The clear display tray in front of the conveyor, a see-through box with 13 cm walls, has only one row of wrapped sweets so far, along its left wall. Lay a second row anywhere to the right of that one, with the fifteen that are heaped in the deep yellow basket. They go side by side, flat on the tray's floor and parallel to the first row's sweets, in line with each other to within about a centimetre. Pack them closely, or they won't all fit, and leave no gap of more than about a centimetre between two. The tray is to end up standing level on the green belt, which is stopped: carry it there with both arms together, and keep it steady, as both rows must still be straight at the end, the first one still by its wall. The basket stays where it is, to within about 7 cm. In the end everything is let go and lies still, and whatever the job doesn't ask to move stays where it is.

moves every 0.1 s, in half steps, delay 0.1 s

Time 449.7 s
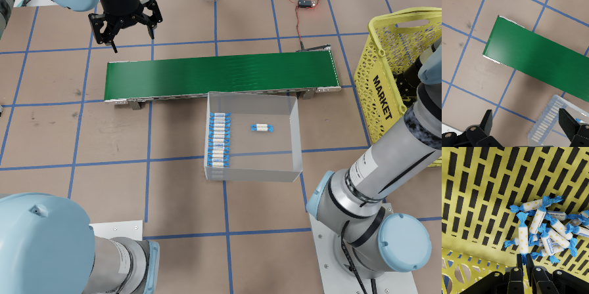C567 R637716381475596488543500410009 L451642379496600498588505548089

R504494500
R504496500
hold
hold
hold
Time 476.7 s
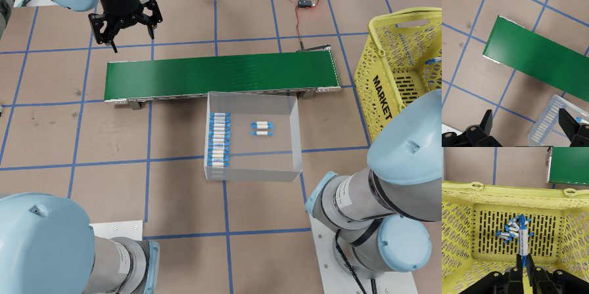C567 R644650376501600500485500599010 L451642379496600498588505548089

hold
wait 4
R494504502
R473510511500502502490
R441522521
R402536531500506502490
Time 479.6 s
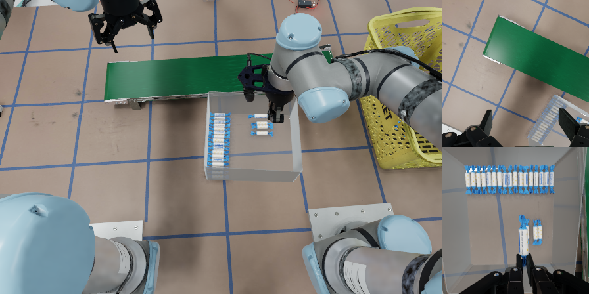C567 R537686354499600500504500600010 L451642379496600498588505548089

R494504492
R498502496
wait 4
R500516504
R497554512
R497604518
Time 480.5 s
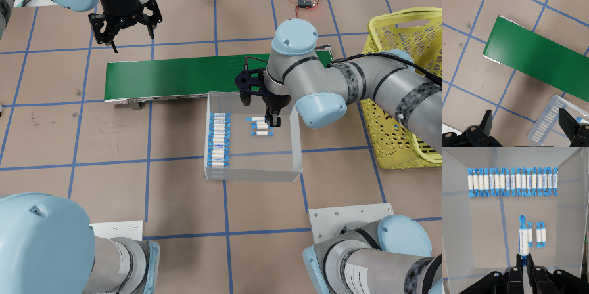C567 R535687353499600500504500600010 L451642379496600498588505548089

R497652518
R501680514
R504680504
R506650498
R506604494
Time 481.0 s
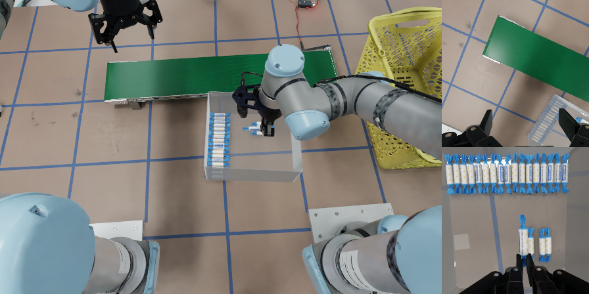C567 R535708355499600500504500600010 L451642379496600498588505548089

R504562494
R502534496
R502516498
R502508500
R502504500
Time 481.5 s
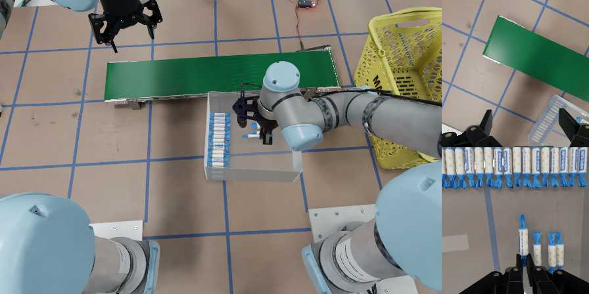C567 R535718354499600500504500600010 L451642379496600498588505548089

hold
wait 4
R498510500
R498522500
R498534500
R498534500
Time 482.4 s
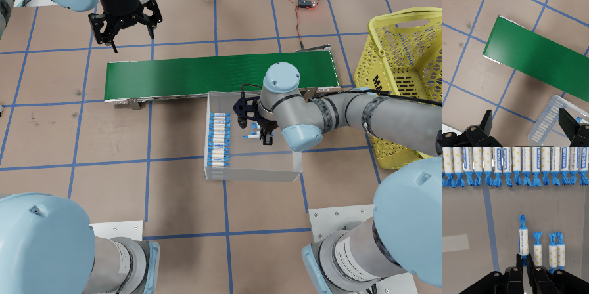C567 R536719354500600500504500600010 L451642379496600498588505548089

R498532500
R499522512
R501514522
R500508534
R502502544
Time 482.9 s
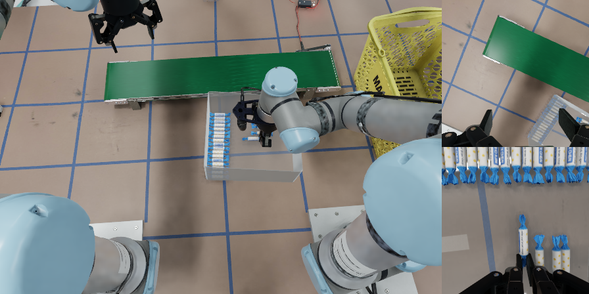C567 R536724355500600499504501600010 L451642379496600498588505548089

R501500548
R500498538
R509498524
R517498513
R524500503
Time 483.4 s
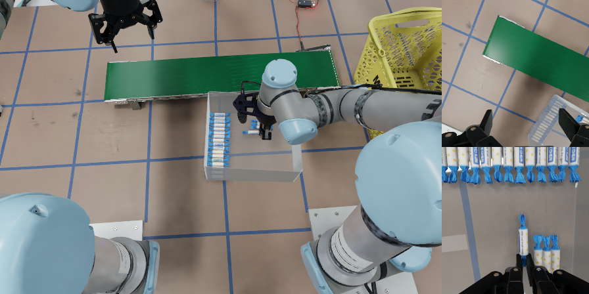C567 R536724361500600500504500600010 L451642379496600498588505548089

R526500499
R528500495
R526498495
R524498495
R522498495
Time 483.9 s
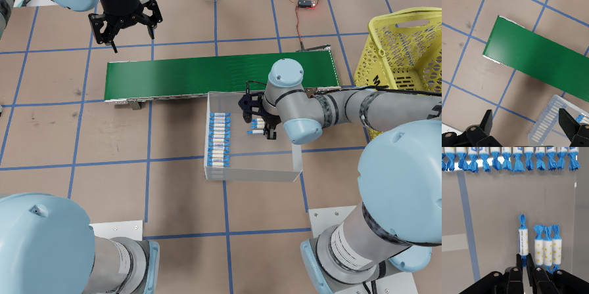C567 R540724361500600499504501600010 L451642379496600498588505548089

R518498495
R516498497
R510498497
R506498498
R504498500500500500514
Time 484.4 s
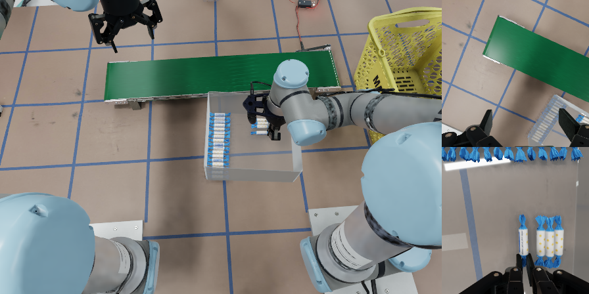C567 R543724360500600499504501600010 L451642379496600498588505548089

R502500500500500500511
R500500500500500500511
R500500500500500500511
R500488500500500500506
R500476500
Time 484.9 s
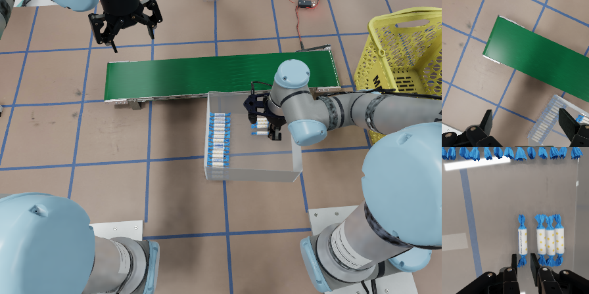C567 R543724360500600499504501600022 L451642379496600498588505548089

R500466500
R500470502
R498478502
R498486502
R498492502
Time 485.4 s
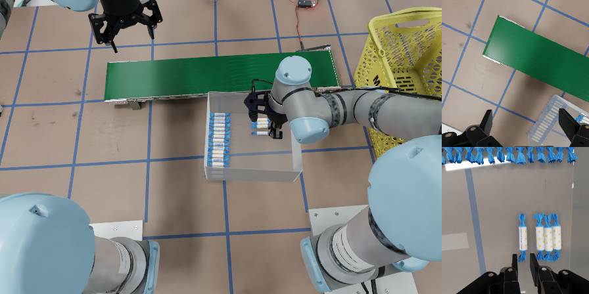C567 R543720360500600499504501600021 L451642379496600498588505548089

R498496502
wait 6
R500486500
R498450498
R496398494
R497348484
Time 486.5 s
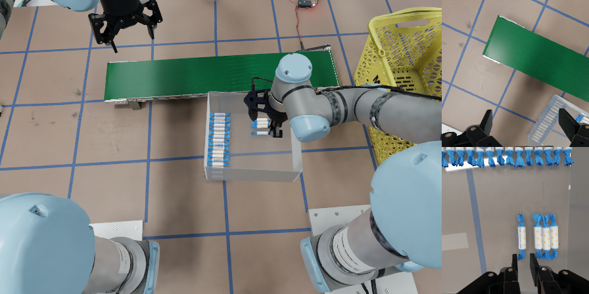C567 R543717360500600499504501600021 L451642379496600498588505548089

R498316470
R500310458
R502338456
R504386464
R503432476
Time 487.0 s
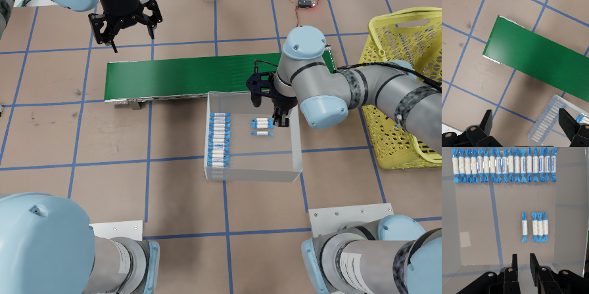C567 R543693356500600499504501600021 L451642379496600498588505548089

R503464486
R502484494
R502492496
hold
hold
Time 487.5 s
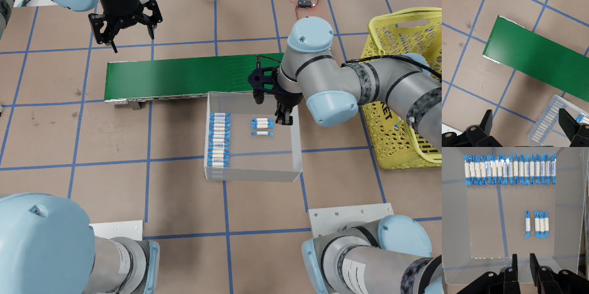C567 R543686354500600499504501600021 L451642379496600498588505548089

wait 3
R509498511500504500500
R534484538500512500500
R576466574500526500500
R630444611500542500500
R691422638500558500500
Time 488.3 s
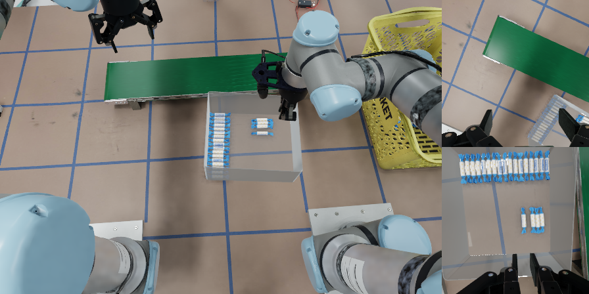C567 R547684358500600500509500600021 L451642379496600498588505548089

R664434613500550500500
R708422617500560500500
R749410609500566500500
R706426583500554500500
R746414573500562500500
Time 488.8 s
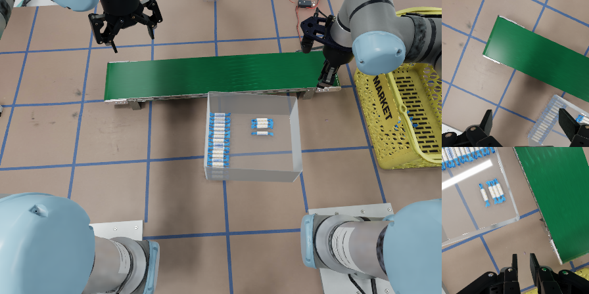C567 R576673376500600500537500593021 L451642379496600498588505548089

R772408553500566500500
R720428536500554500500
R735422517500556500500
R728426498500556500500
R717430488500552500500
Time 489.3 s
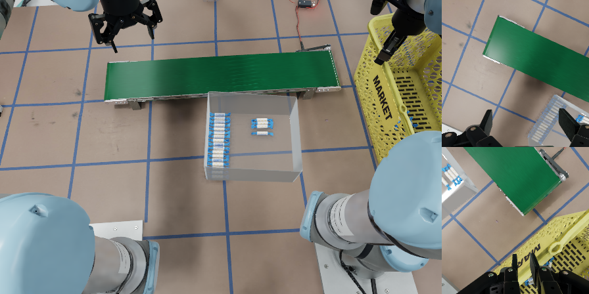C567 R612661384500600500564500577021 L451642379496600498588505548089

R677442483500542500500
R621460484500530500500
R573476490500518500500
R536488494500510500500
R518496497
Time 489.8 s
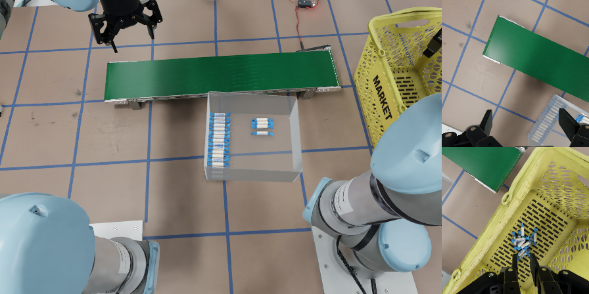C567 R635653383500600500578500563021 L451642379496600498588505548089

R508500498
hold
hold
hold
hold
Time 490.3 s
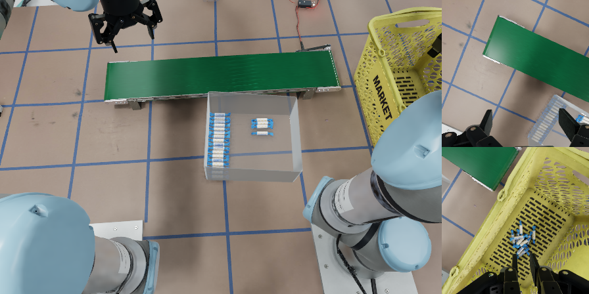C567 R637652382500600500579500562021 L451642379496600498588505548089

hold
R504514506
R519550521
R538606538
R557670551
R569726556
R556690543
R552714535
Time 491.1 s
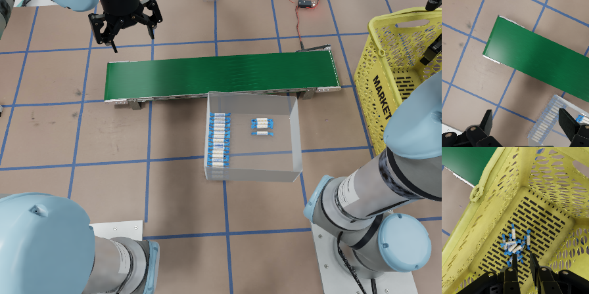C567 R644670388500600500579500562021 L451642379496600498588505548089

R545724520
R540734510
R530720500498502500500
R520676493
R511618491
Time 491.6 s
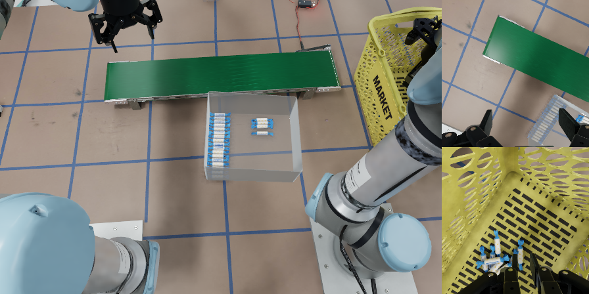C567 R651703392500600500579500561021 L451642379496600498588505548089

R506570492
R502536494
R500518496
R500508496
R500504498
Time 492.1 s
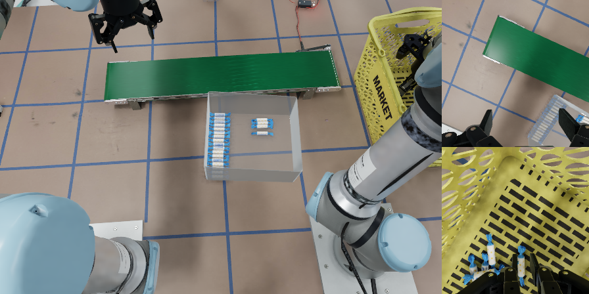C567 R652714391500600500579500561021 L451642379496600498588505548089

hold
hold
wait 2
R500510500500498500505
R498520500500498500505
R500528500500498500505
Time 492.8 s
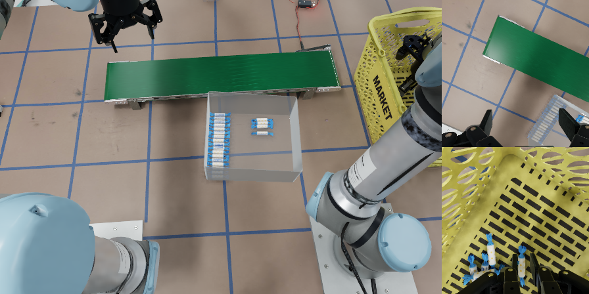C567 R652715391500600499579500561021 L451642379496600498588505548089

R500534500502500500505
R500534500
R500534500
R498532500
R498528500
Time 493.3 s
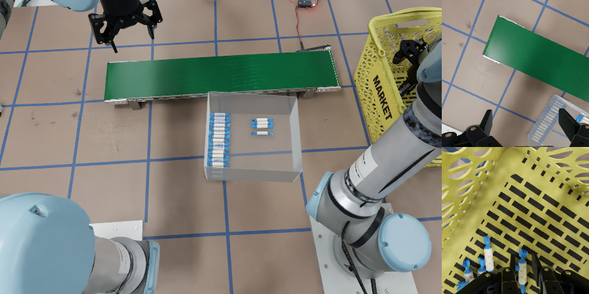C567 R652720391500600500579500561026 L451642379496600498588505548089

R498522502
R500520502
R500518502
R500514502
R498510500
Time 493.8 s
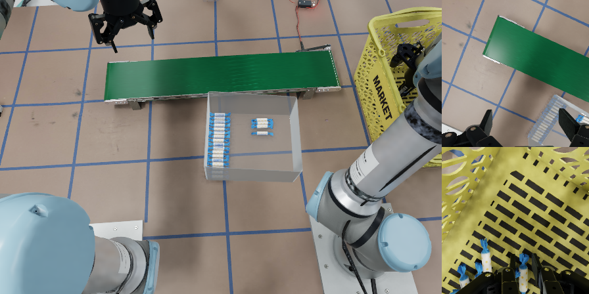C567 R652723391500600500579500561026 L451642379496600498588505548089

R498506500
R498504500500500502474
R500502502500500502474
R500500502500500502474
hold
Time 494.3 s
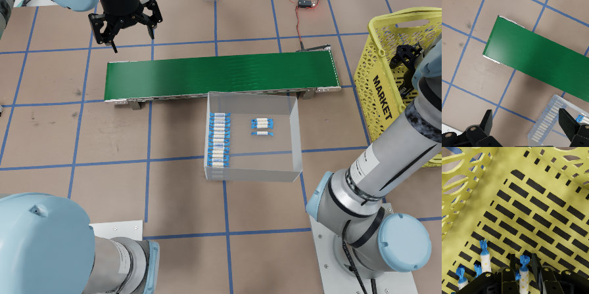C567 R651724391500600500579500561020 L451642379496600498588505548089

R498480498500500500485
R498470500500500500489
R500458500500500500489
R500460502500500498489
R500468502
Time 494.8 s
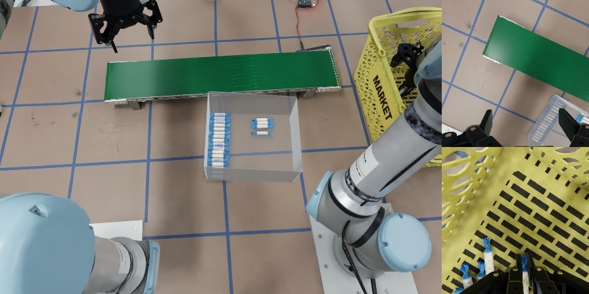C567 R651722390499600500579501561011 L451642379496600498588505548089

R500478502
R500486502
R500492502
R500494502
R500496502
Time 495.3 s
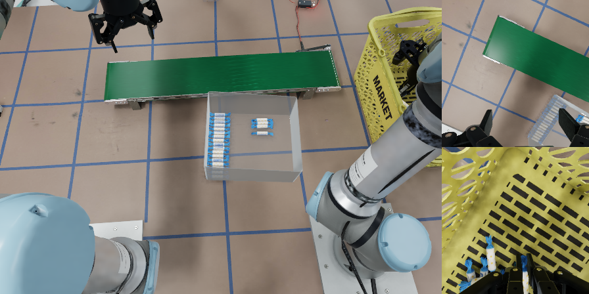C567 R651719390500600500579501561011 L451642379496600498588505548089

hold
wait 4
R502490502
R502462506
R499416512
R493364516
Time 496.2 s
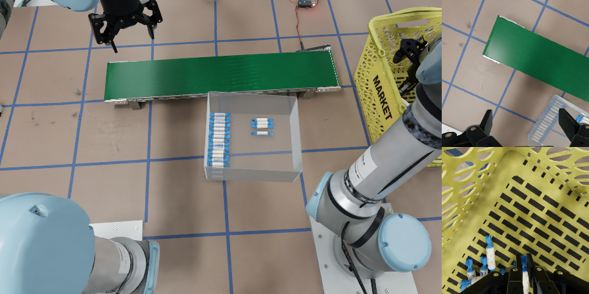C567 R651717391500600500579500561011 L451642379496600498588505548089

R485312513
R472268503
R459238488
R463290484
R454284469
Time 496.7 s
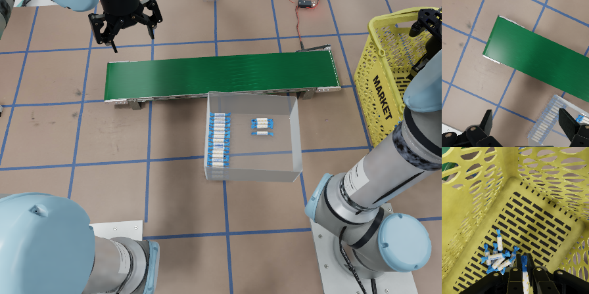C567 R649689392500600500579500561011 L451642379496600498588505548089

R444288457
R437288445
R437304441
R447346447
R462398462
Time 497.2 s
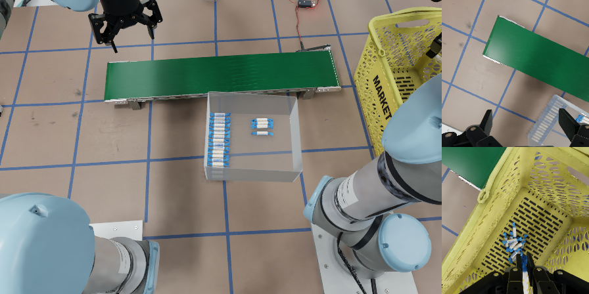C567 R641657386500600500579500561011 L451642379496600498588505548089

R477440477
R487470487
R494486494
R498494496
hold
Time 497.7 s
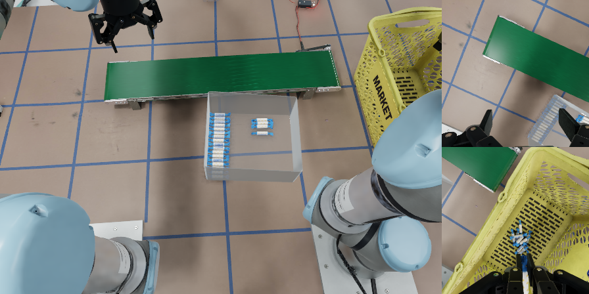C567 R637647383500600500579500561011 L451642379496600498588505548089

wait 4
R490506503500498500490
R457516512500490502490
R409534519500480502490
R346558526500466502490
R286578523500452500490
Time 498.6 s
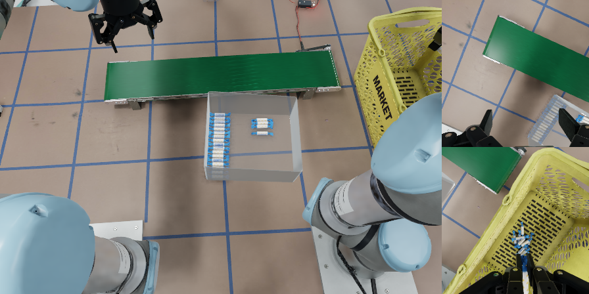C567 R635648383500600500578500563011 L451642379496600498588505548089

R235596510500442500490
R282580502500452500490
R255588479500446500490
R234598452500440500490
R286578455500452500490
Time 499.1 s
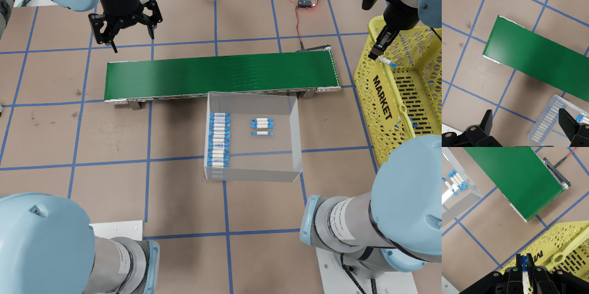C567 R599661385500600500558500582011 L451642379496600498588505548089

R264588425500446500490
R257594399500442500490
R308576412500452500490
R304582389500448500490
R314580374500448500490
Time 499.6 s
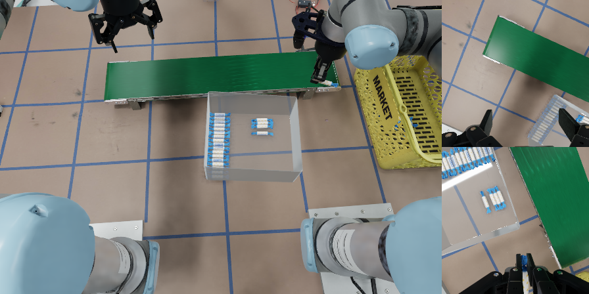C567 R564673375500600500532500595011 L451642379496600498588505548089

R323580362500450500490
R345572368500454500490
R384556392500464500490
R424538424500476500490
R456522454500486500490
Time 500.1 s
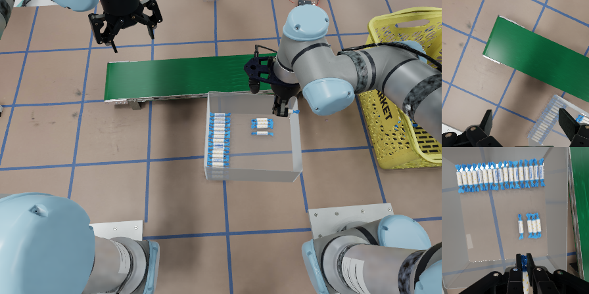C567 R540684357500600500509500600011 L451642379496600498588505548089

R477512475500492500490
R489508487
R494504494
R498504496
R498502498
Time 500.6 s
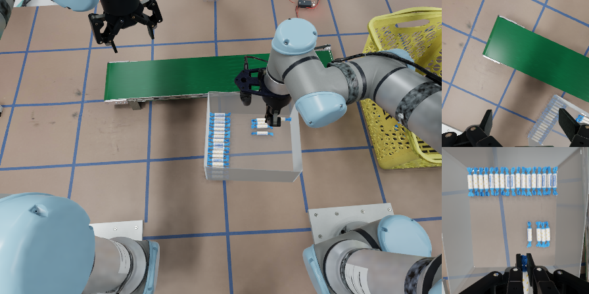C567 R536686353500600500504500600011 L451642379496600498588505548089

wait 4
R500516504
R499554510
R497604518
R499652518
R501680512
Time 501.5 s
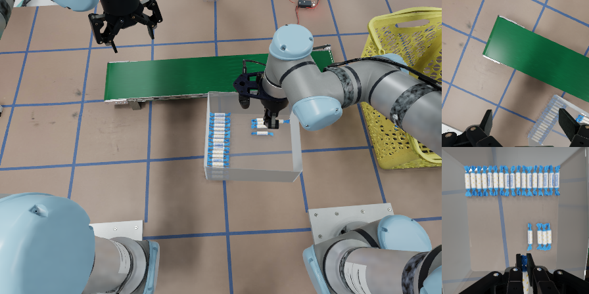C567 R535692353500600500503500600011 L451642379496600498588505548089

R504680504
R506650496
R506604494
R504562494
R504532496
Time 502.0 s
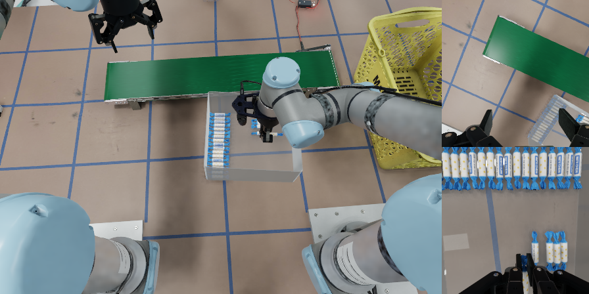C567 R535715354500600500503500600011 L451642379496600498588505548089

R502516498
R502506500
hold
hold
hold
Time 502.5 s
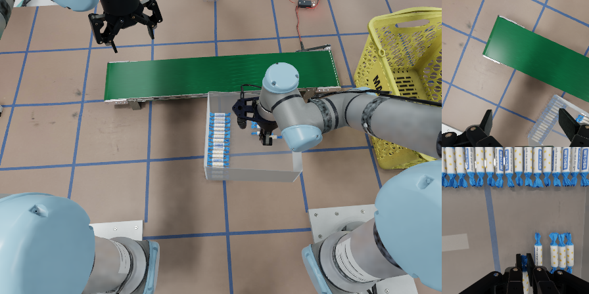C567 R536718354500600500503500600011 L451642379496600498588505548089

hold
R500512500
R500524500
R500534498
R500534498
R498530498
R499520512
R499512524
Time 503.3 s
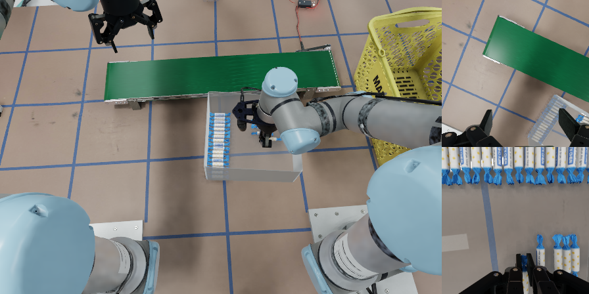C567 R536723354500600500504500600011 L451642379496600498588505548089

R500506534
R500502544
R502500546
R500500540
R493500528
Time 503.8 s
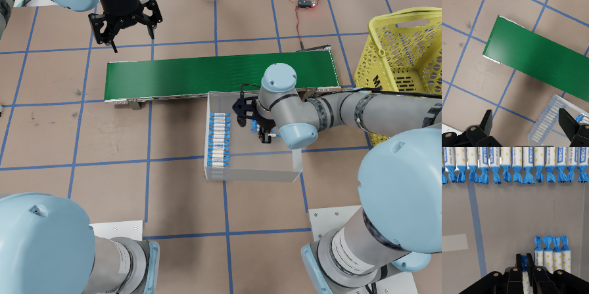C567 R536724358500600500504500600011 L451642379496600498588505548089

R483500517
R476498507
R472498503
R470498498
R472498499
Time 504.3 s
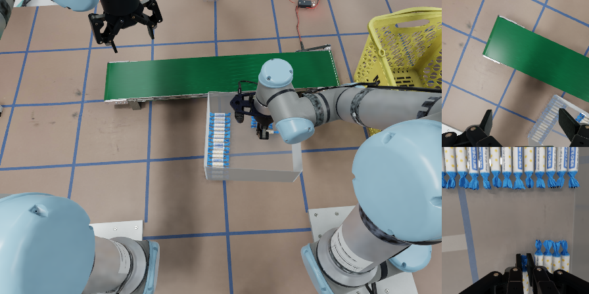C567 R534724361500600500504500600011 L451642379496600498588505548089

R474498497
R476498497
R478500497
R482500499
R488500499
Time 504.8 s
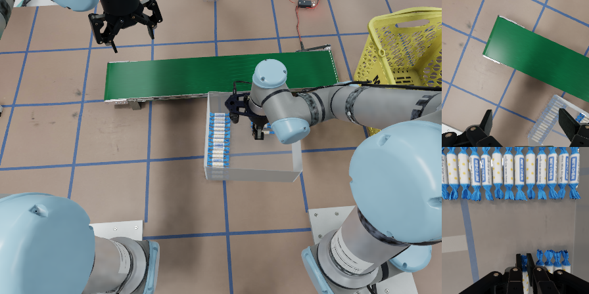C567 R530724361500600500504500600011 L451642379496600498588505548089

R492498500
R494498500500500500514
R496498500500500500510
R496498500500500500510
R498498500500500500510
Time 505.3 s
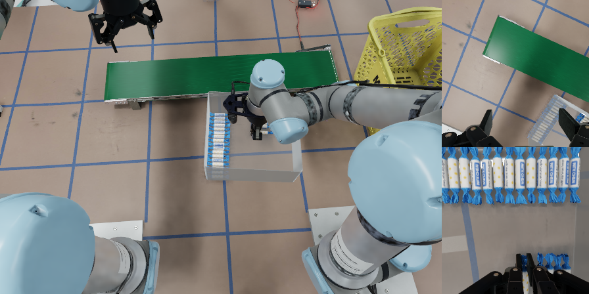C567 R529724361500600500504500600013 L451642379496600498588505548089

R498488500500500500506
R500476500
R500466500
R500470500
R500478500
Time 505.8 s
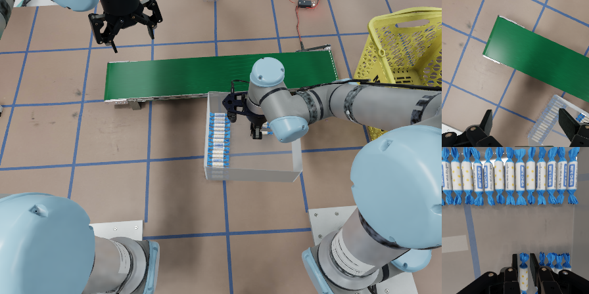C567 R529722360500600499504501600021 L451642379496600498588505548089

R500486500
R500492502
R500496502
hold
hold
